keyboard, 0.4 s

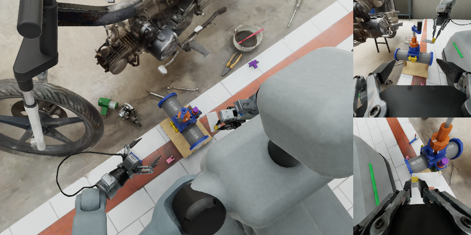R 167 1123 249, -49 86 -17, -24 5 97, 18. L -98 1076 162, 63 35 69, 74 -2 -67, 100. Camera 1376, 0 97 25, 100 0 0

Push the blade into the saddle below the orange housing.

R> a48 f16 s41 q14 x18
